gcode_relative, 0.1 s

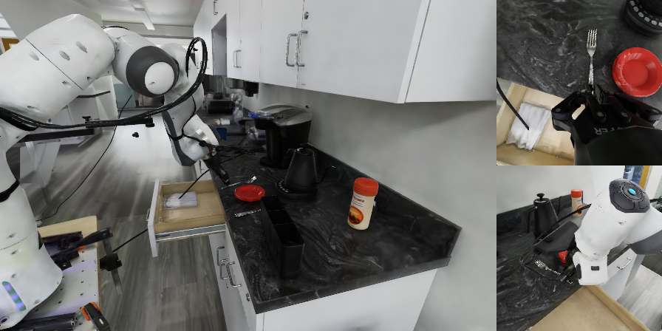R 651 324 231, 46 -1 -89, 1 -100 1, 21. Camera 202 -582 710, 49 79 -37, 85 -53 2

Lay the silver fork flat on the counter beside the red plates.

G91 G1 X0.1 Y0.3 Z-0.5 A0.0 B0.0 C0.0 S34.0
